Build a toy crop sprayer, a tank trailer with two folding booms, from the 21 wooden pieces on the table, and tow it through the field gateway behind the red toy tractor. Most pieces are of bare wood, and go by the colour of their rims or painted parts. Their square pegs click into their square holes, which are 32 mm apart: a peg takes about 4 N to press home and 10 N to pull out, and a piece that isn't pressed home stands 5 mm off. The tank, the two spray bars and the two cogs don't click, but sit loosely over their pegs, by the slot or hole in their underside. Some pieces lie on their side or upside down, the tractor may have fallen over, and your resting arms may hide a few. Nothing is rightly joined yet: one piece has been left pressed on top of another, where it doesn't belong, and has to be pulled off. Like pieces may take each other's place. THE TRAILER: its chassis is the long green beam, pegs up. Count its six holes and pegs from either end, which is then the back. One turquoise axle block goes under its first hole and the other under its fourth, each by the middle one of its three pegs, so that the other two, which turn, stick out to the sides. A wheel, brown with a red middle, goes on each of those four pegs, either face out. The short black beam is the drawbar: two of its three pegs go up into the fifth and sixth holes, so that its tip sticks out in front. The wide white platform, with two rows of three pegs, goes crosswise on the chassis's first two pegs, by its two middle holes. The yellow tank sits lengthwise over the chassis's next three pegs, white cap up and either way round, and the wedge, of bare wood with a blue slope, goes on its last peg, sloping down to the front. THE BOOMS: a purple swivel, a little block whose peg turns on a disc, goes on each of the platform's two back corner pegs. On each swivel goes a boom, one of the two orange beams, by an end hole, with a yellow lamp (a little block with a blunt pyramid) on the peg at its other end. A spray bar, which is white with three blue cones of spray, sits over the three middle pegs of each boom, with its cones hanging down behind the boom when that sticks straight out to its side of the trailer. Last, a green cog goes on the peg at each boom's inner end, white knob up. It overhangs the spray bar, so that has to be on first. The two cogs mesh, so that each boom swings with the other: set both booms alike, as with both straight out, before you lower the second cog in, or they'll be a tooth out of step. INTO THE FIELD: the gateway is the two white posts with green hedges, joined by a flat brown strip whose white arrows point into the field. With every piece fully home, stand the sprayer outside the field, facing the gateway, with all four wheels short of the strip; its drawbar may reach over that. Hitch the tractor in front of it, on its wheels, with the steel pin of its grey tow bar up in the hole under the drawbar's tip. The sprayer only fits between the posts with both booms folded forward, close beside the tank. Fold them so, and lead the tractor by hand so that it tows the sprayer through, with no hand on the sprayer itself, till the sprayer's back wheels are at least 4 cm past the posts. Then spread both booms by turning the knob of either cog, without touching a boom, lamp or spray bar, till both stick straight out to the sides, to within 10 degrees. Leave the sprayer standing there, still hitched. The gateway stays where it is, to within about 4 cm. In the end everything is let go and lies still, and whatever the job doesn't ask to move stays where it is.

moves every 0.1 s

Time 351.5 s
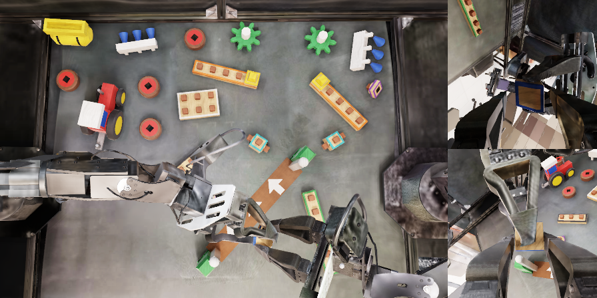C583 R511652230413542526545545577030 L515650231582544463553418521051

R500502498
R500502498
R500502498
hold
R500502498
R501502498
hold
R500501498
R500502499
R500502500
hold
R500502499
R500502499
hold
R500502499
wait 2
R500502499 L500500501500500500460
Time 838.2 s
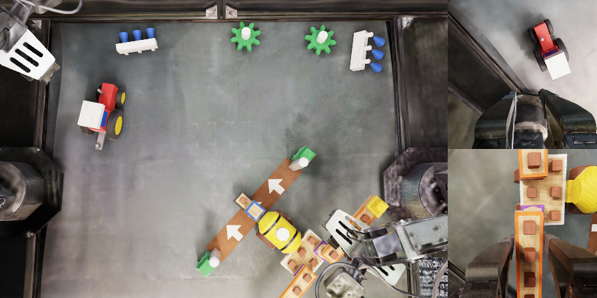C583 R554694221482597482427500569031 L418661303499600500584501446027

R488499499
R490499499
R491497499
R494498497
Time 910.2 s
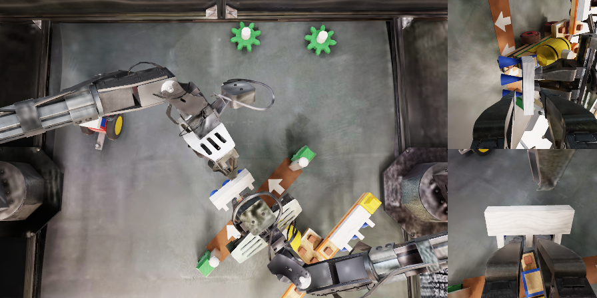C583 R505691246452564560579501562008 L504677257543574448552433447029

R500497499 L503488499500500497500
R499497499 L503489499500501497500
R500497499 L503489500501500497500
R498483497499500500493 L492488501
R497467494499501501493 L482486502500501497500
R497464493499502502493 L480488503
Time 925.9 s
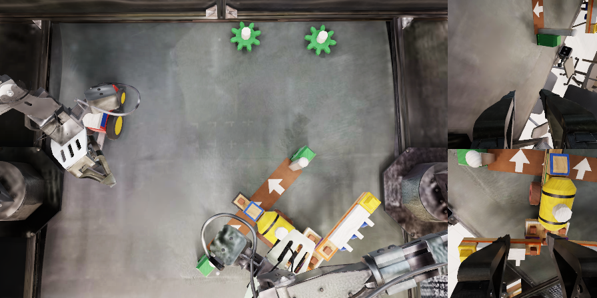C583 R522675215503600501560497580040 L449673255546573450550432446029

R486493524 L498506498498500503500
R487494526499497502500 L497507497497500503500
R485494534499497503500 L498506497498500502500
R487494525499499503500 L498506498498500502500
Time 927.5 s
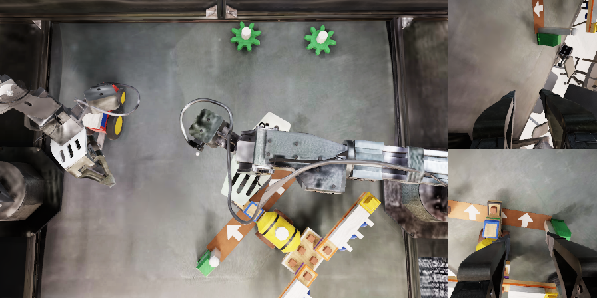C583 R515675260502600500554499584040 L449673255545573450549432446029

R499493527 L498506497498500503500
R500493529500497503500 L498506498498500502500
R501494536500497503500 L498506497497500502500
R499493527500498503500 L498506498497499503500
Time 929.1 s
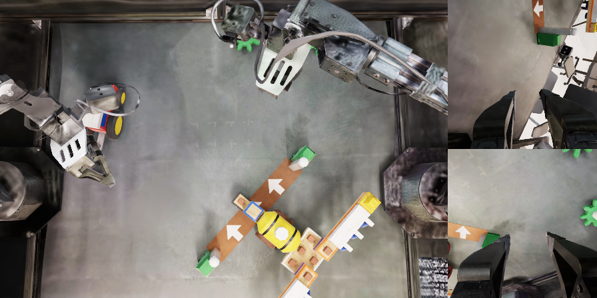C583 R528675302501600500548500588040 L449673255545573450549432446029

R510494525 L498506497497500503500
R512494526501497503500 L498506497498500502500
R517494531501497502500 L498506497497500503500
R511494525501499503500 L498506497498500502500
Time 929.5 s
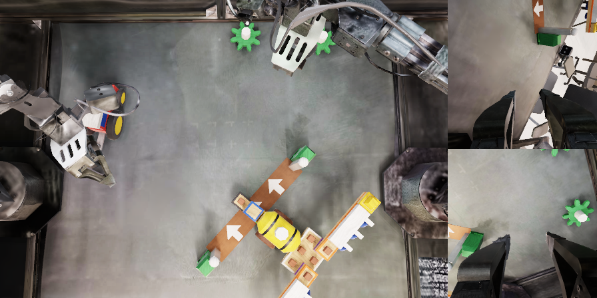C583 R535675314501600499547500588040 L449673255545573450549432446029

R512498523501499502500 L498506497498500503500
R514503524501497502500 L498506497497500503500
R517507526500497502500 L498506497497500503500
R513506520 L498506497497500502500
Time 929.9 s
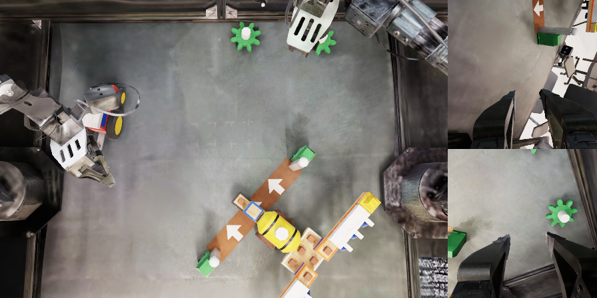C583 R541678323501600499546500589040 L449673255545573449549432446029

R513510518 L499506498498500502500
R513517516501497502500 L498506498498500502500
R516523520501497502500 L498507497498500503500
R512513516 L499505498498500502500
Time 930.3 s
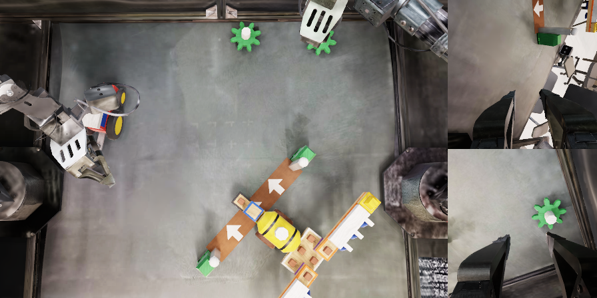C583 R548684329500600500544500590040 L449673255545573449549432446029

R512514514 L498506498498499502500
R513518513 L498506497497500503500
R513519514501498501500 L498506497497500503500
R512517513 L498506498497499503500
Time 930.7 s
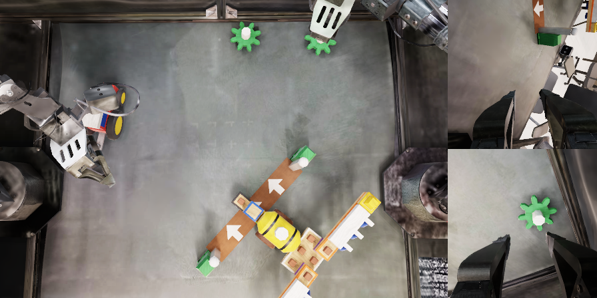C583 R554691334501600500544500590040 L449673255545573450549432446029

R505509507 L498506498498500502500
R502508505 L499506498498499502500
R501509503 L498506497497500502500
R500508503 L499506497497500502500
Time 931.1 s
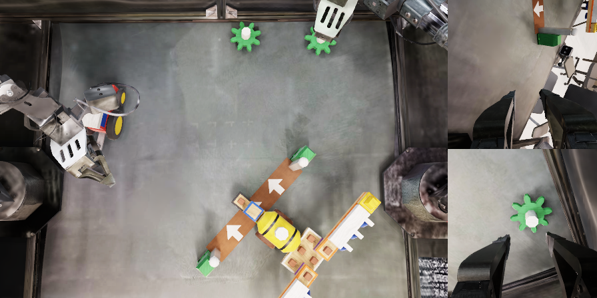C583 R556695336501600500544500590040 L449673255546573450549432446029

R501507503 L498506497498500502500
R499505502 L498507498497500503500
R499505502 L498506497498500503500
R499505502 L498506498498500503500
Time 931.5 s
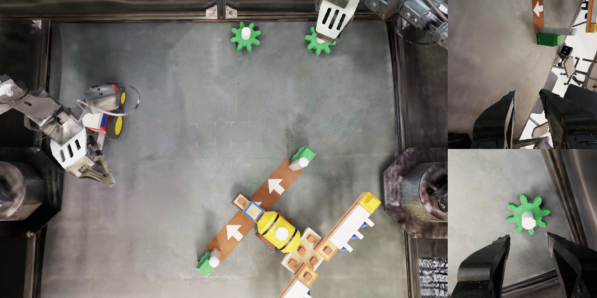C583 R558698337501600500544500590040 L449673255546573450549432446029

R499505502501498502500 L498506497497500503500
R498503501 L498506497497500503500
R497500500 L499506498498500502500
R496498500 L498506497497500503500
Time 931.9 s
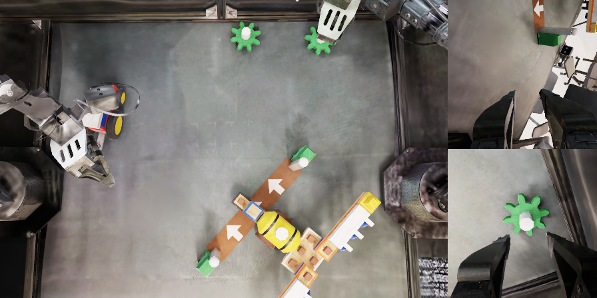C583 R559700337500600500543500590040 L449673255545574450549432446029

R495497500 L499505497497500502500
R495497500 L498506497497500502500
R495498500 L499506498498500502500
R496497500 L499506498498499503500
R495497500 L499506497498500502500
R495497500 L498506497498500503500
R495497500 L498506498497500502500
R495497500 L498506498498500502500
R496498500 L498506497498500502500
R496497500 L498506497498500503500
R497498500 L499506497497500502500
R496497500 L498506497498500502500
R493504499 L498506497498500502500
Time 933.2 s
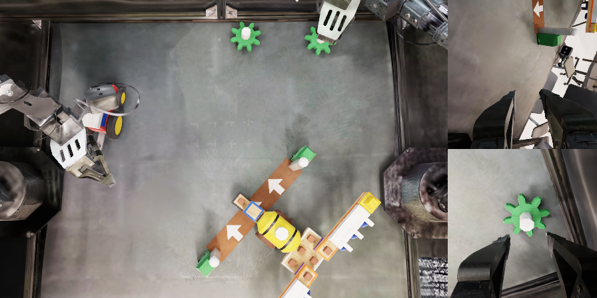C583 R558700337500600500543500590040 L449673255546573450549432446029

R490511499501498502500 L498506497497500503500
R492516498 L498507497498500503500
R494515499 L499506497497500503500
R494513497 L498506498498500502500
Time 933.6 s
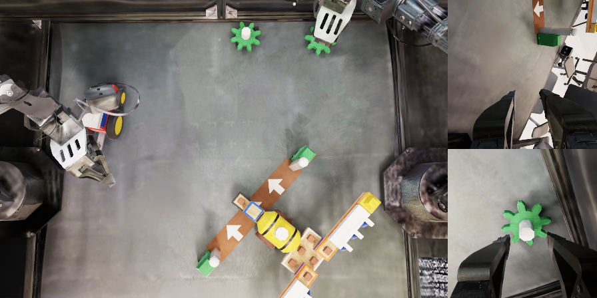C583 R558705338499600501542500591040 L449673255546573450549432446029

R494510498 L498506497497500503500
R494505498 L498506497497500503500
R495505497 L498506497498500503500
R495507497 L499506497498500502500
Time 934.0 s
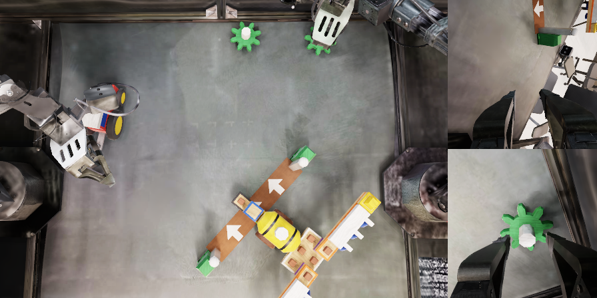C583 R558708338499600501542500591040 L449673255546573450549432446029

R495508497 L499506497497500502500
R495508497 L498506497497500502500
R495504497 L498506498498500502500
R495501497 L499506498498500502500
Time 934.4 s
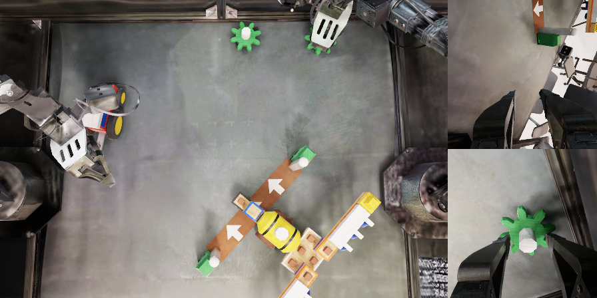C583 R558711338499600501542500591040 L449673255546573450549432446029

R495499498 L498506497497500503500
R495499497 L498506497498500503500
R495499497500498501460 L499506498497500503500
R496500497500498500460 L498506498498500503500
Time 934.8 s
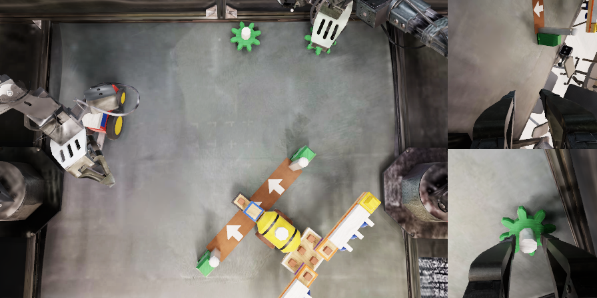C583 R557711338499600501542500591023 L449673255545573450549432446029

R496499498500499501473 L498506497498500502500
R495500497500499500481 L499506497498500502500
R495499497500499501481 L499506496497500502500
R495499498500499500481 L498506497497500502500
R494499498 L498506497497500503500
R496499497 L498506497497500503500
R495499498 L498506497498500503500
R495500498 L499506498498500502500
R495499497 L499506497498500502500
R495500496 L498506498498500503500
R495499497 L498506497498500503500
R495499498 L499506497497500503500
R495499498 L498506497497500503500
R495498498 L499505498497499502500
R495499498 L499505497498500502500
R495499498 L499506497497500502500
R495499498 L499506497497500503500
R492482496501499501490 L499506497498500502500
R489463495 L499506497498500502500
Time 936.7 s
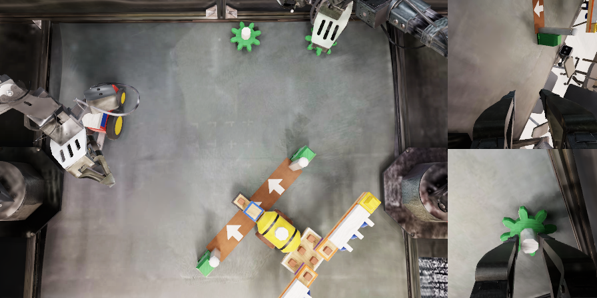C583 R558710337500600499542501591019 L449673255546573450550432446029

R477453482501498502490 L498506497498500503500
R467446475503496503490 L498505497497500502500
R464454469503495503490 L498506497497500502500
R468462468502495502490 L498506497497500502500
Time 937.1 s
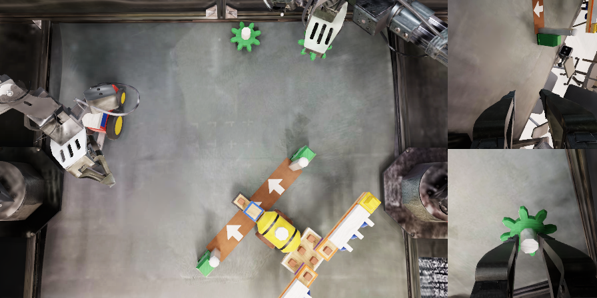C583 R550697328500600499538501592019 L449673255546573450549432446029

R472468469502496502490 L498506497498500503500
R474472469502496502490 L499506497498500502500
R475476466502496502490 L498506497498500503500
R476481464502495502490 L499505497498500502500
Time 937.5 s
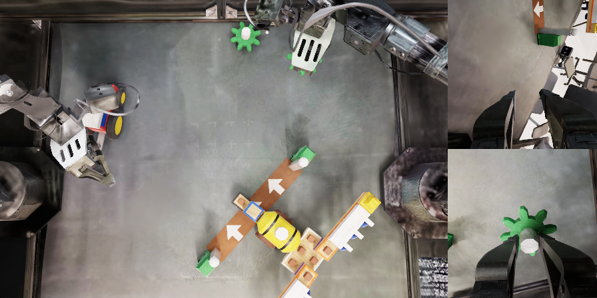C583 R543691319500600499535501594019 L449673255546573450549432446029

R478483462501496502490 L498506497498500503500
R480485461501496502490 L498506497497500503500
R482486460501496502490 L499506498497500502500
R482486459501495502490 L499505498497499502500
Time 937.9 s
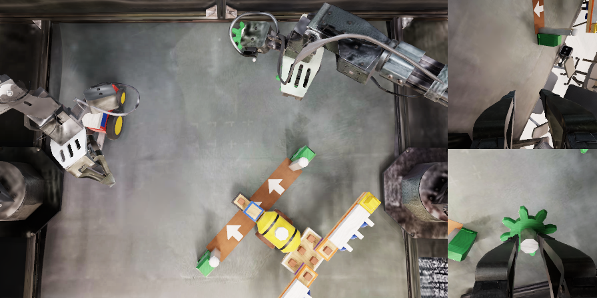C583 R536688305500600500530500595019 L449673255546573450549432446029

R484487458501495501490 L498505497498500502500
R486488458501496501490 L498506497498500502500
R487487457501496502490 L498506497497500503500
R490488457501495501490 L498506497498500503500
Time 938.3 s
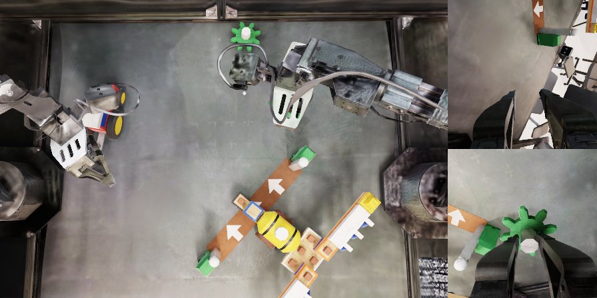C583 R531685291500600500526500597019 L449673255546573450549432446029

R492488457500495501490 L498505497498500502500
R493488457500495502490 L498506497498500503500
R496489455500495502490 L498506497497500502500
R497489455500495501490 L498506497497500503500
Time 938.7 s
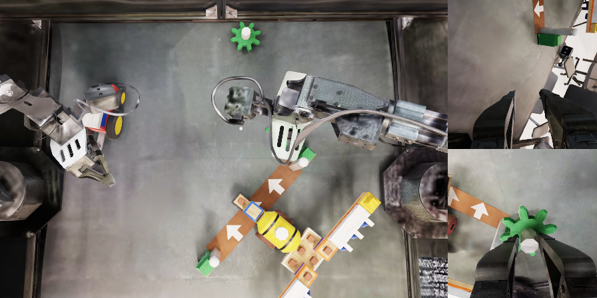C583 R530683279500600500522500598019 L449673255546573450550432446029

R499490455500495501490 L498506496497500502500
R501490455500495501490 L498505497498500502500
R502490457501496502490 L498506497498500502500
R505492457500495501490 L497507497498500503500
